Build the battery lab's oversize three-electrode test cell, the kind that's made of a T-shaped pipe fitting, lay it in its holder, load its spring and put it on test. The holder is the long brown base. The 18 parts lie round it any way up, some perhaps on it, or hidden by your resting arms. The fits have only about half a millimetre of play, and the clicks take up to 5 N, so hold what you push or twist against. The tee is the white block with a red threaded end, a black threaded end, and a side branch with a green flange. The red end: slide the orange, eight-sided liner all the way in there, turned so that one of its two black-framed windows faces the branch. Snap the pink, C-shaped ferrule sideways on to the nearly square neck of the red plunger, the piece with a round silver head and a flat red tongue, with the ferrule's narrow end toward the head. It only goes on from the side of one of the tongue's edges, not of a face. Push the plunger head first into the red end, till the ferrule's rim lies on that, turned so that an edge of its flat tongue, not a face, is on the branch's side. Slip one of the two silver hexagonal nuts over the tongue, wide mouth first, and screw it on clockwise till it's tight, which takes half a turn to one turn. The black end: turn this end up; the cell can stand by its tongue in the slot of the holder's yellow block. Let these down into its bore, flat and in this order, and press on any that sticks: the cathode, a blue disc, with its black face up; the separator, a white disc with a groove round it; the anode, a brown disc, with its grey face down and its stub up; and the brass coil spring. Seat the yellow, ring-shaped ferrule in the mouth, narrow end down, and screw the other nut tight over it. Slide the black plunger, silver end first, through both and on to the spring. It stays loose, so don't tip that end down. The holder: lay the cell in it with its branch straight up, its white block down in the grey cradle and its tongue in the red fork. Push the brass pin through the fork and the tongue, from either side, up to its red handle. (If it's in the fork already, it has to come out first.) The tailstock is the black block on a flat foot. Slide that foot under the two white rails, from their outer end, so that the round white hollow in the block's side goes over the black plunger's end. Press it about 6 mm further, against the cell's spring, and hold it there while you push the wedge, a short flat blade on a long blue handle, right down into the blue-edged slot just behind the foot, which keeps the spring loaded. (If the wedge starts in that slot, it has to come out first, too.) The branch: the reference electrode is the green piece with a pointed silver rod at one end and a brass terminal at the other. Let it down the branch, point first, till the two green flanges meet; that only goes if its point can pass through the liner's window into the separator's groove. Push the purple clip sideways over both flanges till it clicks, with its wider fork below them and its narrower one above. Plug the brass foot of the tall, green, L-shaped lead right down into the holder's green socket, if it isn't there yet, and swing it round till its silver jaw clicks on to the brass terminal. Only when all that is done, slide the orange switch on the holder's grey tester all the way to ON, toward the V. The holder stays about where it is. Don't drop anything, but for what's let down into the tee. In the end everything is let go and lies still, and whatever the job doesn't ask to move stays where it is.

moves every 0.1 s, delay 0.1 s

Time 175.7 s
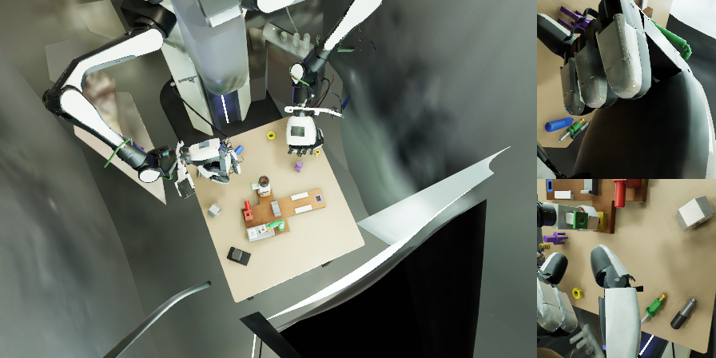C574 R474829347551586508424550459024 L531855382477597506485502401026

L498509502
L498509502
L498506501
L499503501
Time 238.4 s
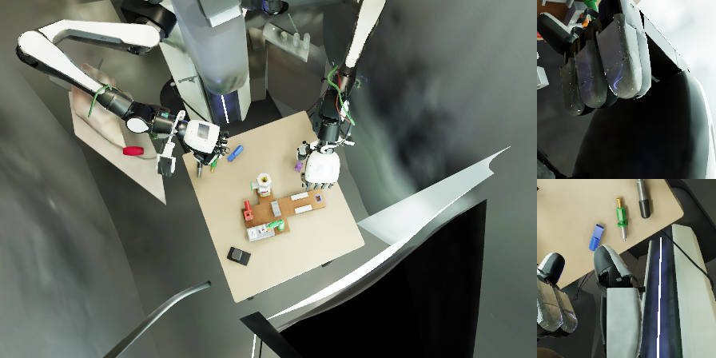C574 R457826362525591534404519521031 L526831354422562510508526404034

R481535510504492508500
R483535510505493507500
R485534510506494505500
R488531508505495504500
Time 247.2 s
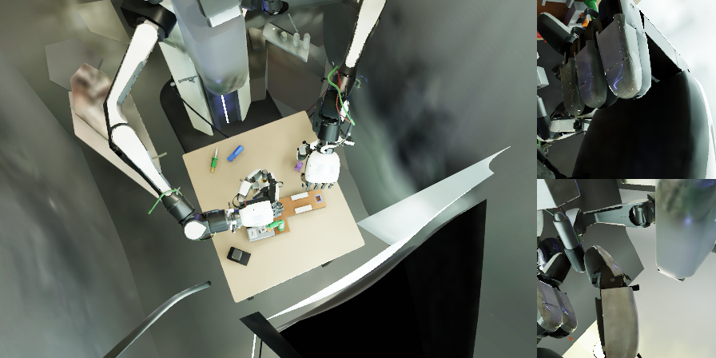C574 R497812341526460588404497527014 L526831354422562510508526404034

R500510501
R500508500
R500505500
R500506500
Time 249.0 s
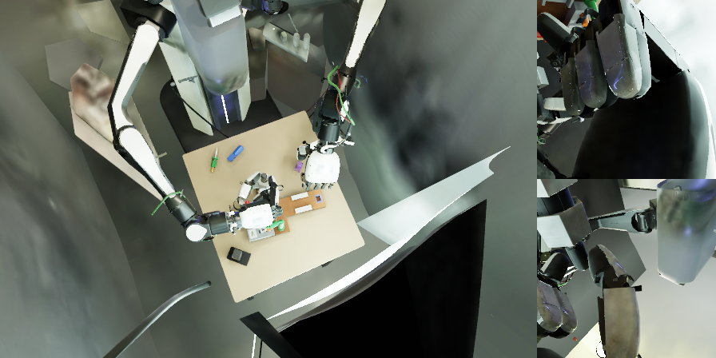C574 R497818340528460587404496529021 L526831354422562510508526404034

R486486477495516509506
R485495484495516512525
R486499489496516512525
R486502492496516511519
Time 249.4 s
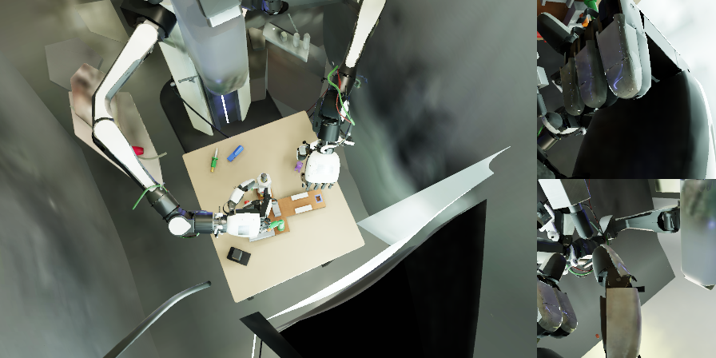C574 R494814332550470581414487549032 L526831354422562510508526404034

R486505495496515511512
R486509498495515512508
R487511499495515512506
R488513502495515512505
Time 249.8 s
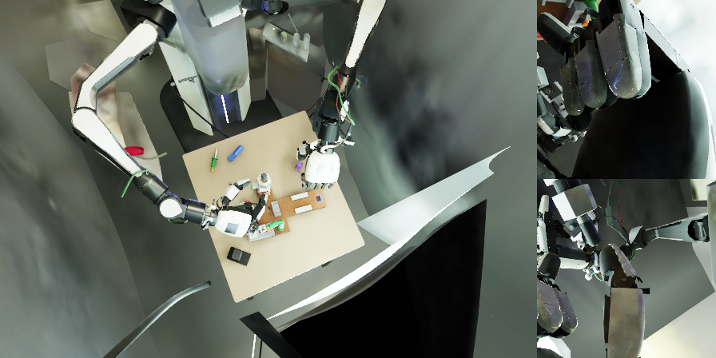C574 R490818331569484570428477566043 L526831354422562510508526404034

R489514504494515512505
R490515505493515511505
R492515506492514511500
R493516508492514510500
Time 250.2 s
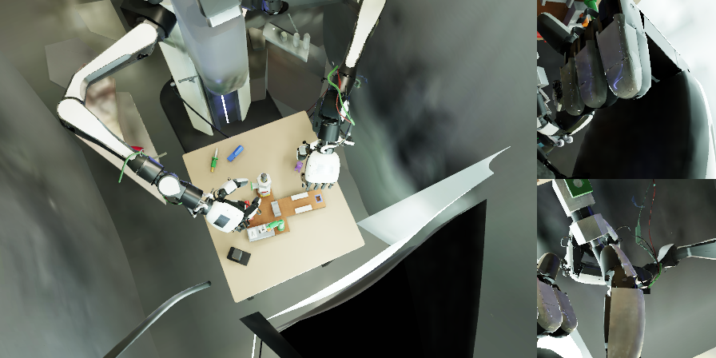C574 R487824332583502556447473580044 L526831354422562510508526404034

R494516509491513509500
R495518511489512510500
R496518513489513509500
R498516514489511507500
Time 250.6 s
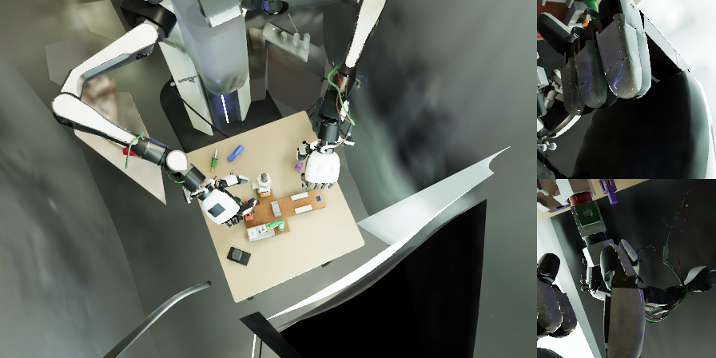C574 R485830334591519537467479592044 L526831354422562510508526404034

R500515514490509506500
R501513512492507505500
R502510511494505503500
R502508509495504502500
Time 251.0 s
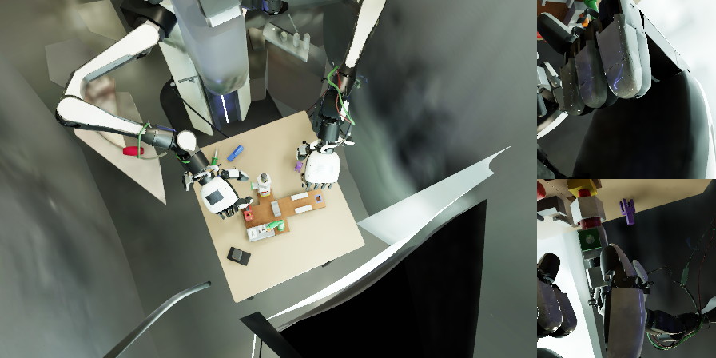C574 R484835337593530522481489597044 L526831354422562510508526404034

R501508508495504502500
R501507507496504501500
R502507508496504501500
R502506506496503501500
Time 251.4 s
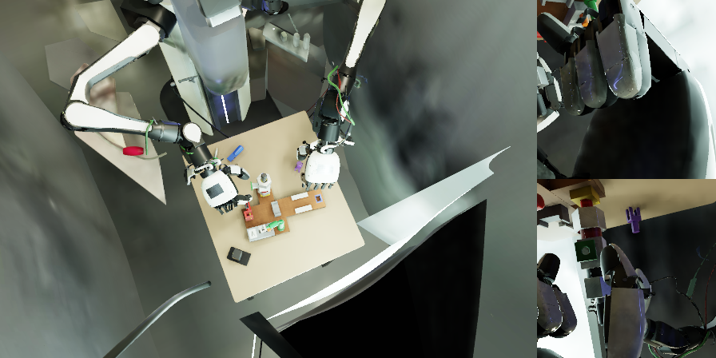C574 R484838339594533514487495599044 L526831354422562510508526404034

R502504505
R501502503
R501500501
hold
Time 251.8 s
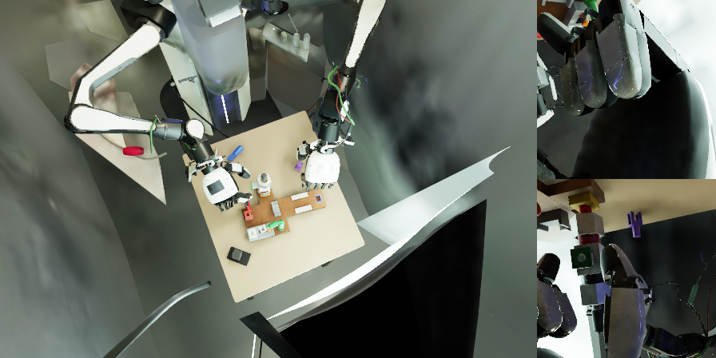C574 R484839340594533511489497599044 L526831354422562510508526404034

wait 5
R508500501
R515501501
R518501502
R516501502
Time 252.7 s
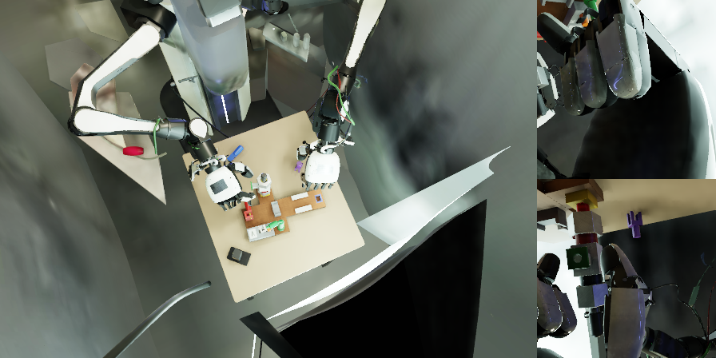C574 R487840341593534511489498599044 L526831354422562510508526404034

R513501501
R511501501
R509500501
R508500500
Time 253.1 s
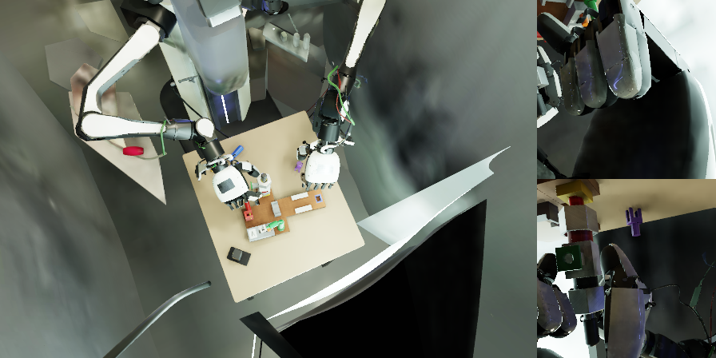C574 R492840342593534512489498599044 L526831354422562510508526404034

R508500500
R508500500
R506500500
R503500500500500500472
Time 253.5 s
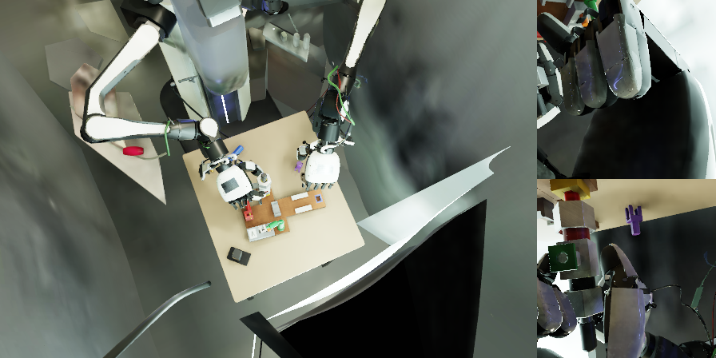C574 R495840342593534512488498599044 L526831354422562510508526404034

R501500499500500500472
R500500498500501500482
R500500499500500500492
R500500499500500500492
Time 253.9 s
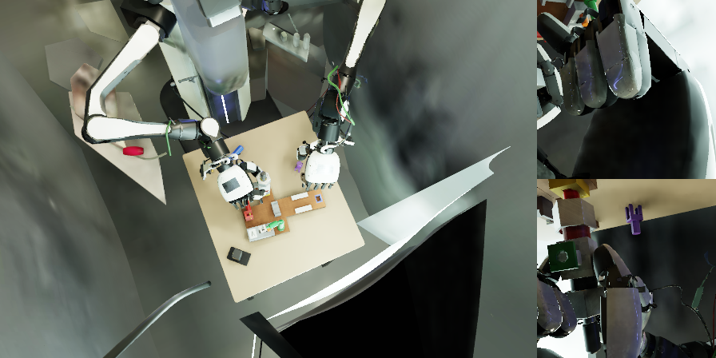C574 R495840342594534511489498599031 L526831354422562510508526404034

R500501499500500500492
R500500499
R499501499
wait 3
R500499499501499501490
R500499498503497501490
R500499498505496501490
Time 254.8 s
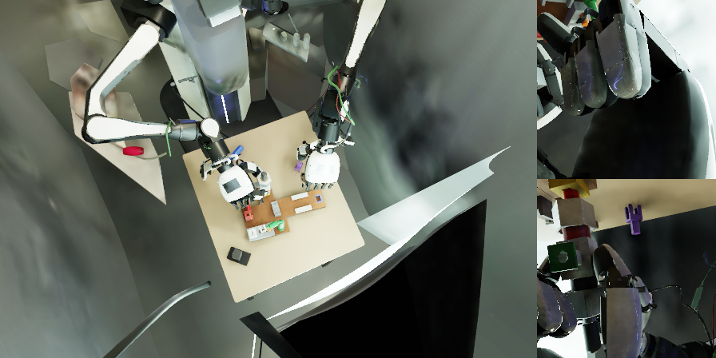C574 R495840342593534513487497599031 L526831354422562510508526404034

R500498498505496501490
R500494499503497501490
R500489501
R500485501
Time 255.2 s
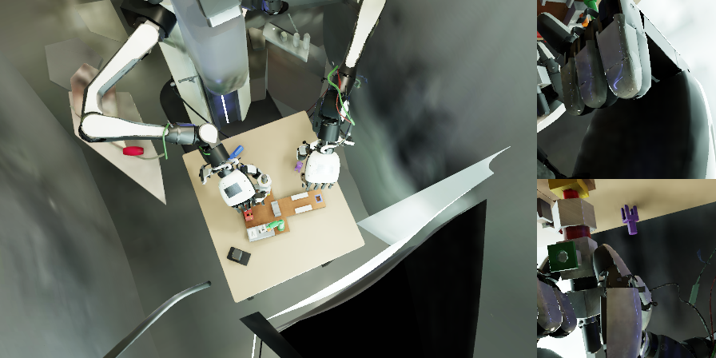C574 R495840341592536519483491598031 L526831354422562510508526404034

R501482501
R503478501500500497490
R505476501499500496490
R505483501499500497490
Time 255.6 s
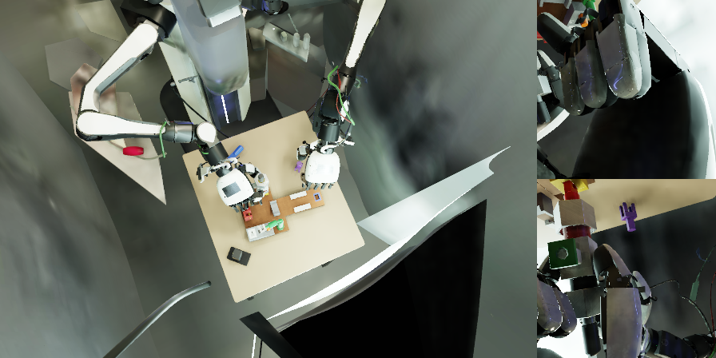C574 R494836341591537518484490598031 L526831354422562510508526404034

R505489501
R503493501
R503495501
R503494501
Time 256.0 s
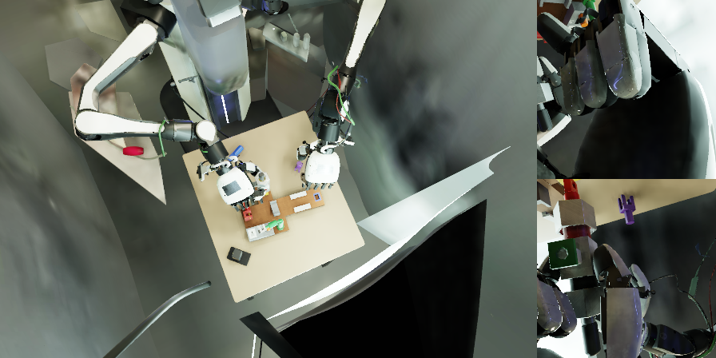C574 R494834341591536519484490598031 L526831354422562510508526404034

R502495500
R502497500
hold
hold
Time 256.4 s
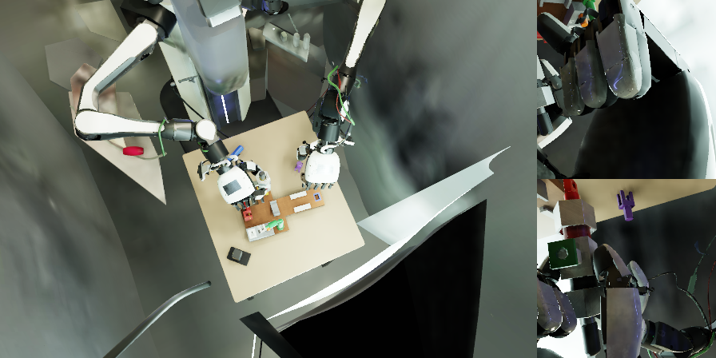C574 R495833341592535519483491598031 L526831354422562510508526404034

hold
R495487495500499503490 L493502496495506497496
R490473490499499507490 L486504492491511494500
R487465481497500507490 L480505492490513494500
R485466474496500508490 L478505493491514495500
R487476479497500506490 L484504495493511496500
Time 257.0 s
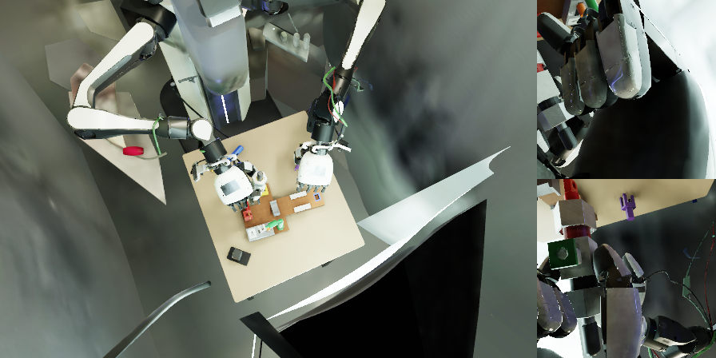C574 R491825338586547521481492598031 L522832350429569512497514401034

R487479476497500506490 L486504495493510496500
R483481475497499510490 L486504494492511495500
R486483478498500508490 L486504495494510497500
R486485474496500508490 L484504494494511497500
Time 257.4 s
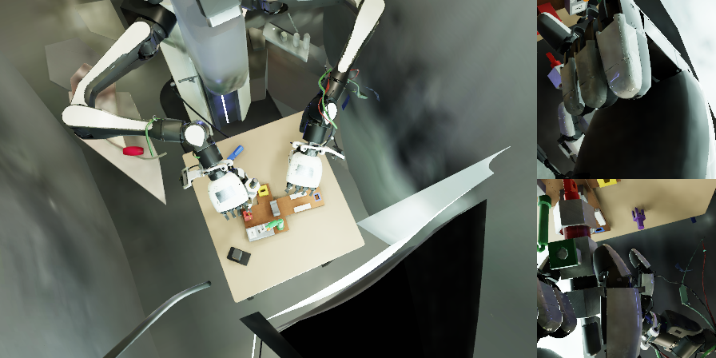C574 R484818329578560520480494598031 L518833348435575513484504401034

R482489473496499511490 L484505492492513496500
R487492479497500508490 L487504494494510497500
R487496477497499509490 L486505495495511497500
R484500475496497513490 L485505492493514496500
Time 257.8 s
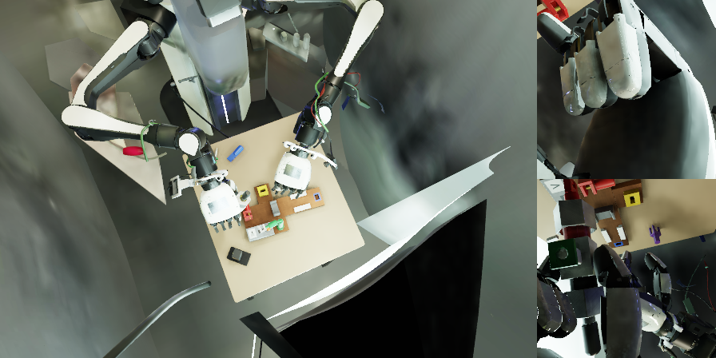C574 R477815320568571516480497598031 L512835345441580515469496405034

R490500481498498508490 L488504494495510498500
R489504479497499508490 L487504494495510498500
R485510476496498512490 L487504492493512496500
R488510481497498510490 L488504493495510497500
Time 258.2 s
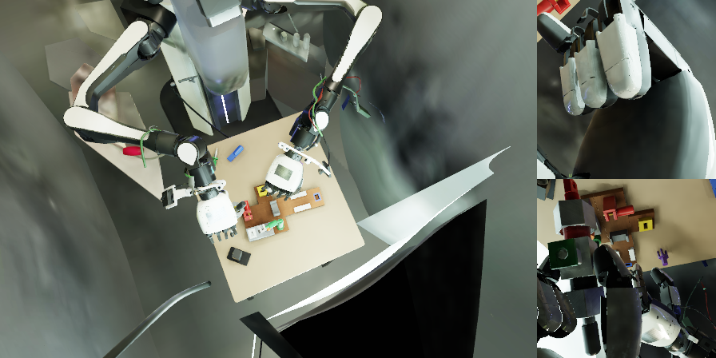C574 R471815311557581514478498598031 L508836342448584517455489411034

R486515480498498510490 L487504494496510498500
R485520478497497511490 L487504492495512496500
R486520480497498511490 L489504493495512496500
R491513489498499507490 L486504492495513496500
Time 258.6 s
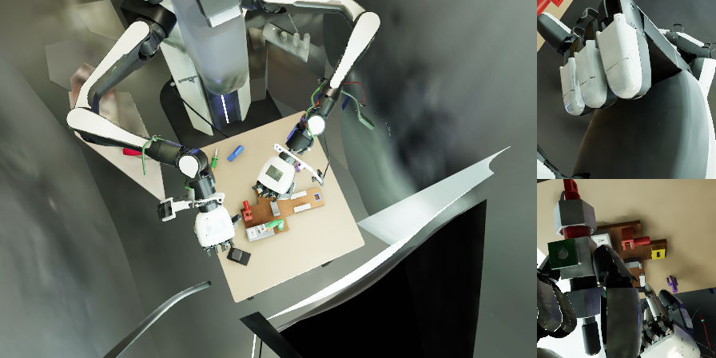C574 R465821303545589511476500597031 L504837339455588517441485420034

R499506497 L483505490494515495500
R502502500 L481506488493517494500
R502501500 L479506489494518494500
L479506489494518494500
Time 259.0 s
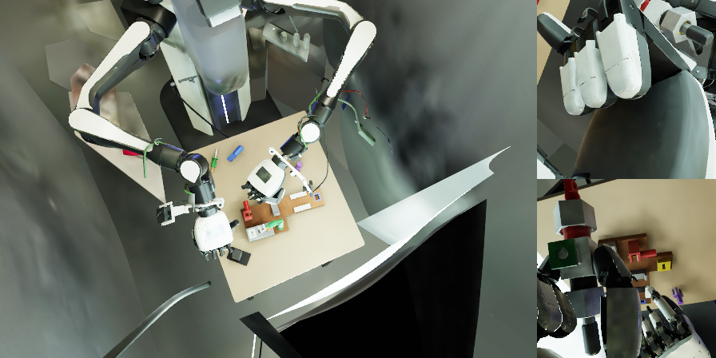C574 R464823301541590510476500597031 L498839336466593517425484436034

L479505489494518494500
L479504488495517493500
L479504488495517492500
L479503488495516492500
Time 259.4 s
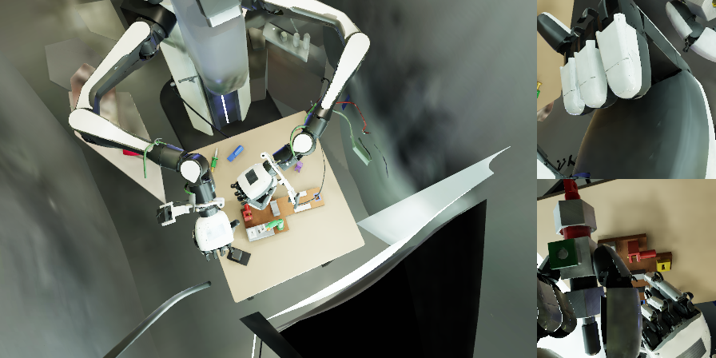C574 R464823301541591511475500597031 L492841332480597516411489457034

L481503490497514493500
L485502492498511495500
L489504495499507497500
L493506497499504498500
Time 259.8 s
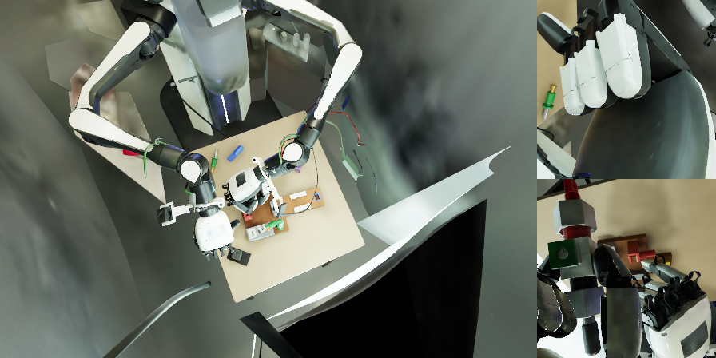C574 R464823301541591511475500597031 L487842328492599514404496473034

L496508498499503498500
L497508499
L497509499500502498500
L497508499500503498500
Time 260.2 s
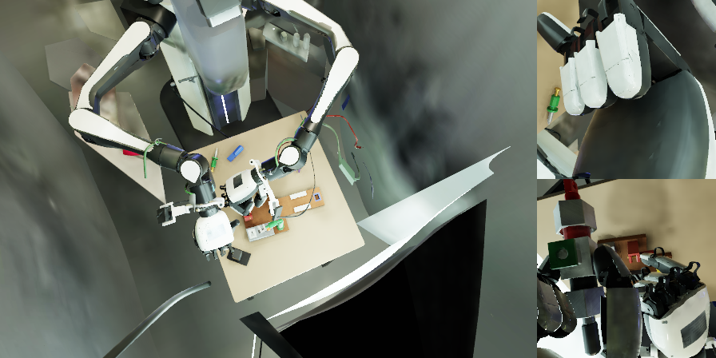C574 R464823301541591511475500597031 L485845327494599513403498476034

L498505500
L499503501
L500502500
hold
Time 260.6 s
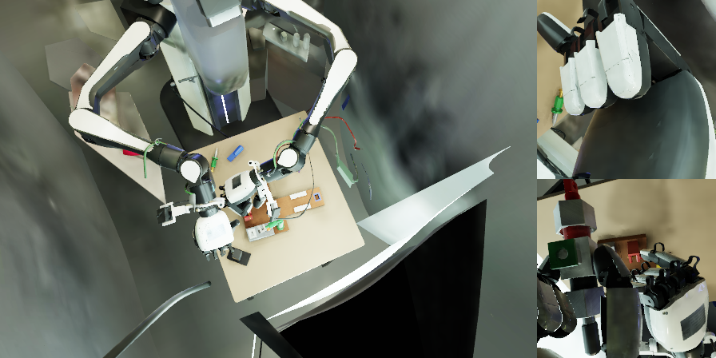C574 R464823301541591511475500597031 L485846327496599513402499478034

hold
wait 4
L498505503
L496509506
L495511507
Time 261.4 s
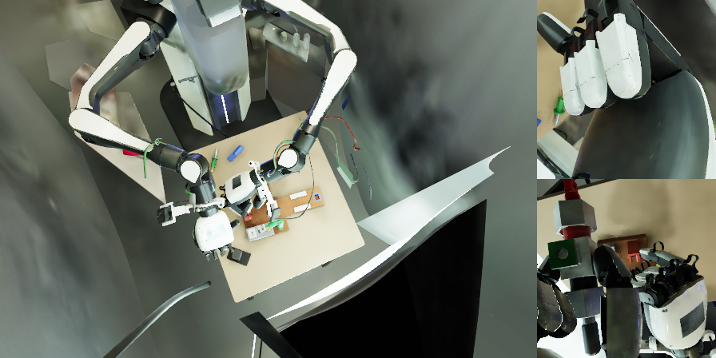C574 R464823301541591511475500597031 L485847327496599513402499479034

L495509506
L497508505
L498507504
L498507505
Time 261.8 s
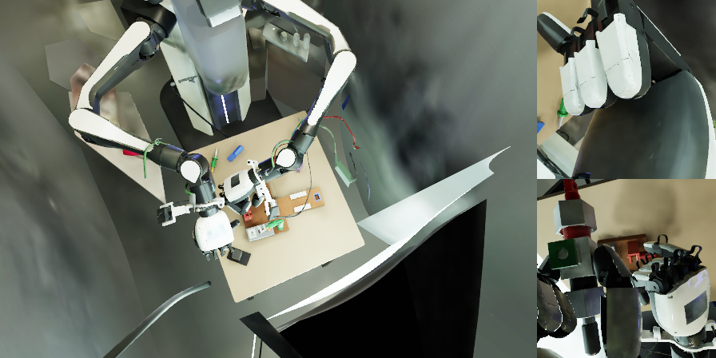C574 R464823301541591511475500597031 L483851329496599513402499479034

L498506504
L498506504
L499504502500500501474
L499502502500500501474
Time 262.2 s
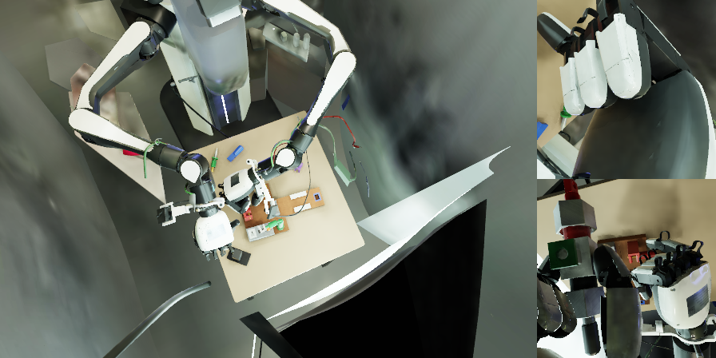C574 R464823301541591511475500597031 L483853331496599513402499479030

L500500501501500500484
hold
hold
hold
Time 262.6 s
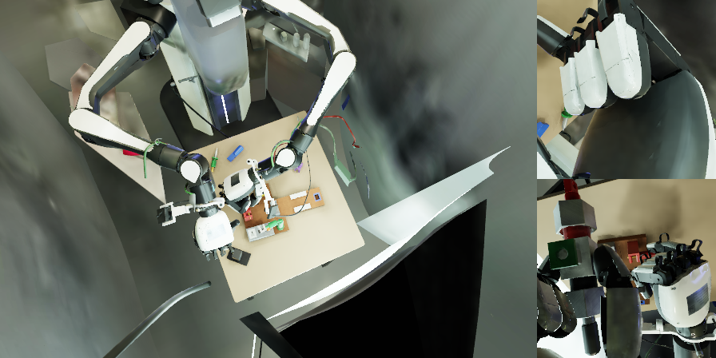C574 R464823301541591511475500597031 L483854331496599513402499479013

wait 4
L498500503
L498500506
L498500506
L497500508
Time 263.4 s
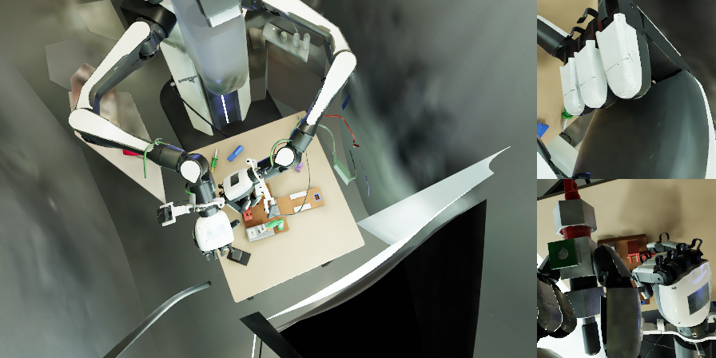C574 R464823301541591511475500597031 L483854331497599513402500478013

L497500509
L498500507
L498500507
L498500508
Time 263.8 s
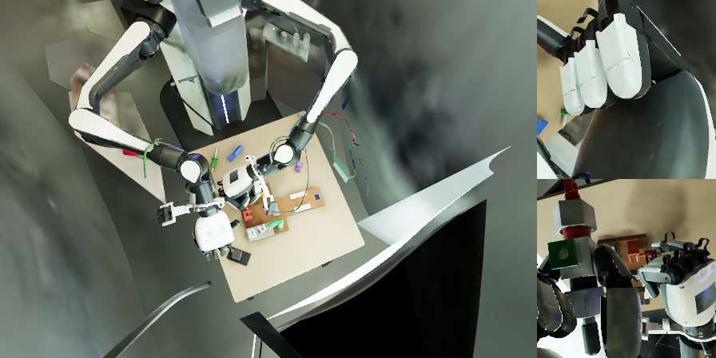C574 R464823301541591511475500597031 L482854333497599513402499478013

L498500508
L498499508
L498499508
L498500506
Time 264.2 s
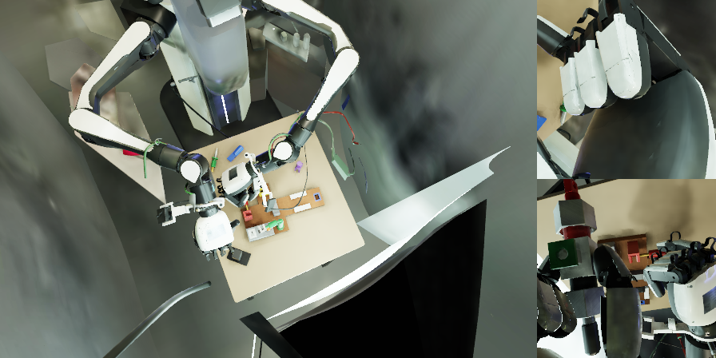C574 R464823301541591511475500597031 L481854336496599513402499479013

L499500507
L499500507
L500501506
L502501503
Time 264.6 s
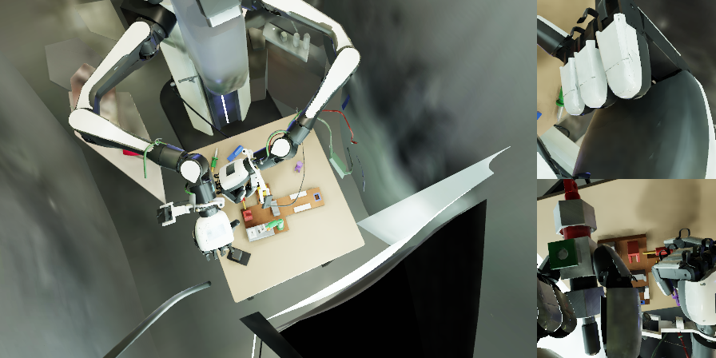C574 R464823301541591511475500597031 L479853339496599513402499480013

L503500501
L503500500
L503500500
L503500499
L503500500
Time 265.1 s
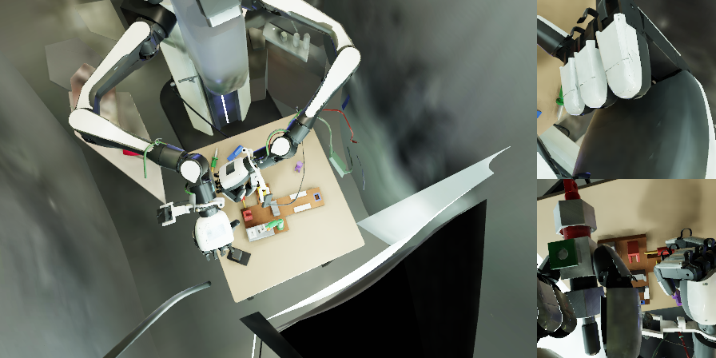C574 R464823301541591511475500597031 L479853339496599513402499480013

L502501500
hold
hold
hold
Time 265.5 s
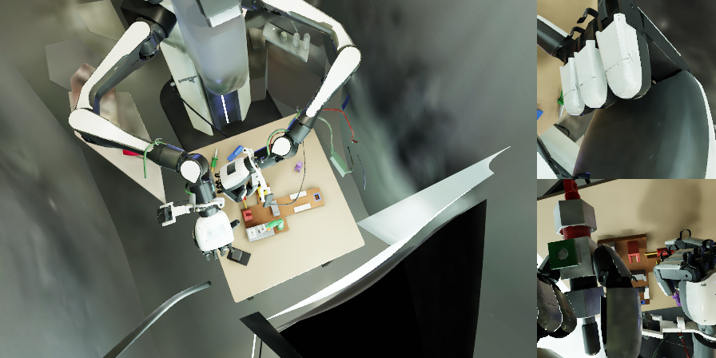C574 R464823301541591511475500597031 L480853339496599514402499479013

hold
R500501501 L500485500
R499501501 L502471500
L508466494494493503500
L514470489490487506500
L522477489491483505500
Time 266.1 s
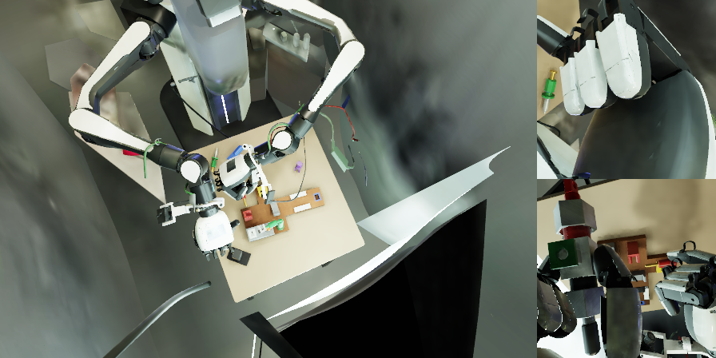C574 R464823301541591511475499597031 L481844338492599510404495474013

L527480489492482503500
L527479488492482500500
L527479488493482499500
L525476486495482497500
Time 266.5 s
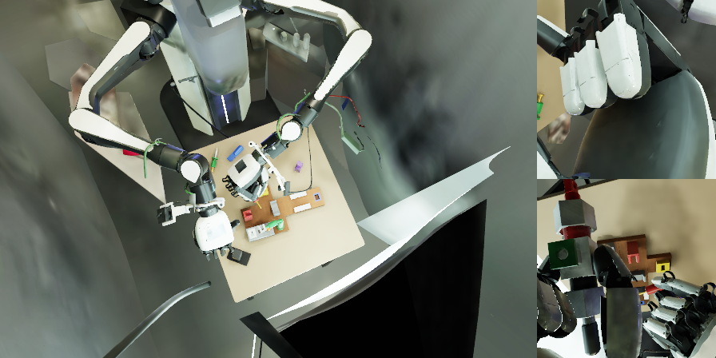C574 R464823302541591511475500597031 L490836333488599496413487453013

L525475487497482496500
L516481490497489497500
L515481490499490496500
L520479487501488494500
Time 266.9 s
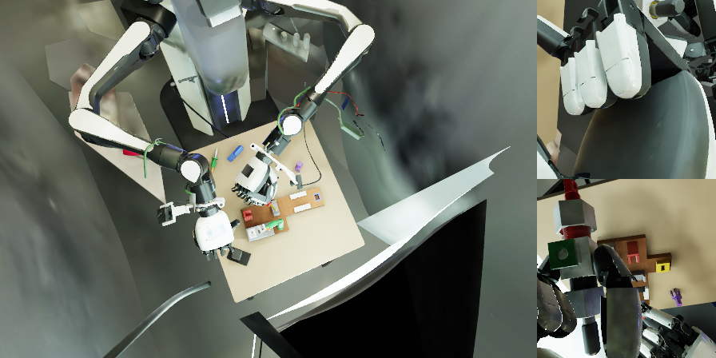C574 R464823302541591511475500597031 L499829328494599489424489436013

L515480489502489496500
L516478486503491494500
L518476485505491492500
L516477485504491494500
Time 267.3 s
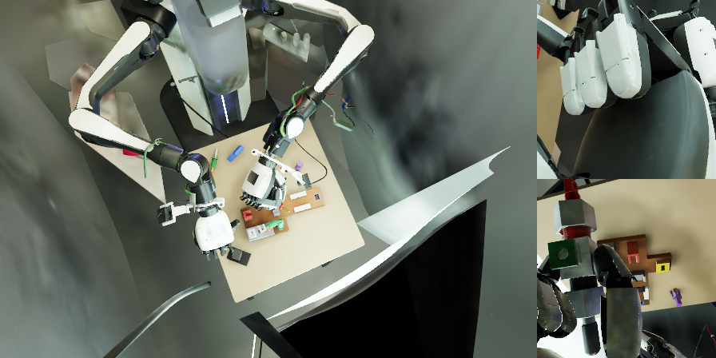C574 R464823302541591511475500597031 L507822324505600494433498426013

R505503514500500505490 L516477484506493495500
R510507527498501510490 L517477484509494495500
R514509534498500511490 L518477483509494496500
R522510537498498512490 L519475482511496497500
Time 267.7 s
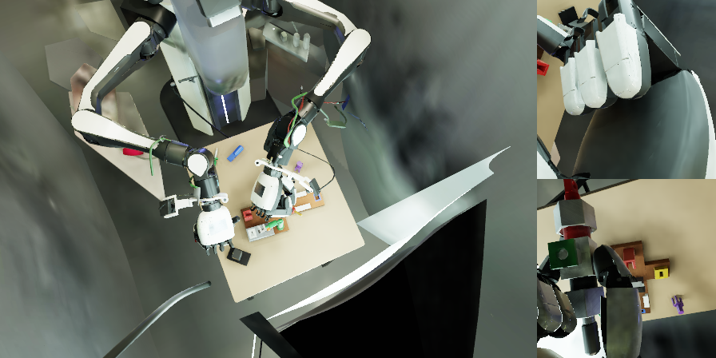C574 R464825306533594508478500598031 L514814319513599505441512420013

R523511535497498514490 L520475482513497499500
R520509529497498512490 L517477484511496500500
R524510528497499513490 L508485490505497501500
R527511528496500515490 L500494495
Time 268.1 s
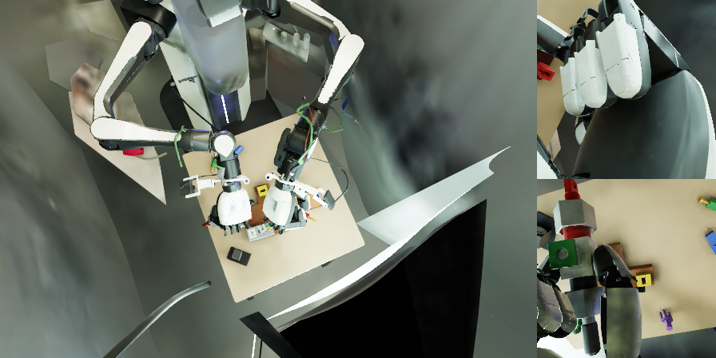C574 R471828318518598505477499597031 L523806314515597520444525421013

R523509521497499512490 L496499499
R528510521498498512490 L497500499
R531510519496500515490
R523508513497501512490
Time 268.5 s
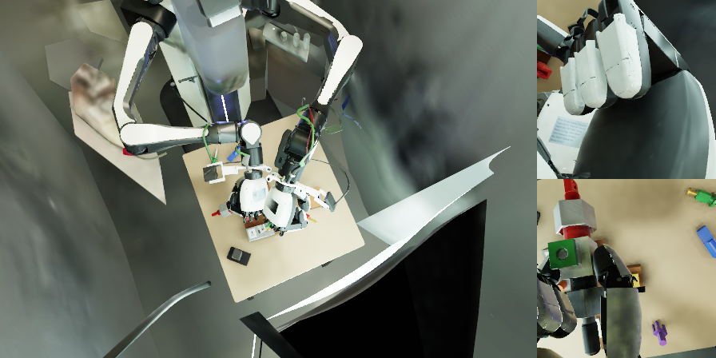C574 R479832325501600501477500597031 L522805313514597521444525421013

R529510513497500512490
R533510512496500515490
R525508508497501511490
R530509508498500510490
